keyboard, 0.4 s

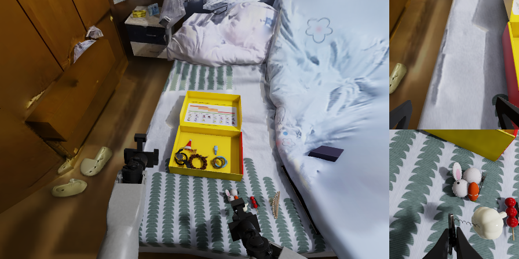R 153 792 186, -11 74 66, 96 -10 27, 9. L -226 720 430, -7 61 79, 99 11 1, 89. Base. Camera 876, -1 80 60, 100 1 0

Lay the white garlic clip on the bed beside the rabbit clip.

R> d2 f56 s10 k6 x9
